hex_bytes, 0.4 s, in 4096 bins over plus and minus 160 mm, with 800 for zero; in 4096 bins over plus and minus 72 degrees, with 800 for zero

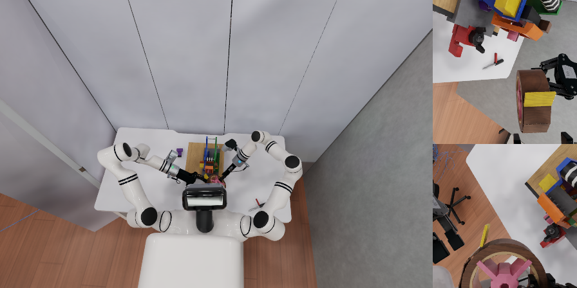R 33 1196 448, -54 77 -35, 46 61 64, 14. L -70 1130 398, 84 46 -27, 53 -77 35, 53. Camera 1465, 0 88 48, 100 0 0

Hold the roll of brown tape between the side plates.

800800800800800800FFF8578129007FE7E97FF01E
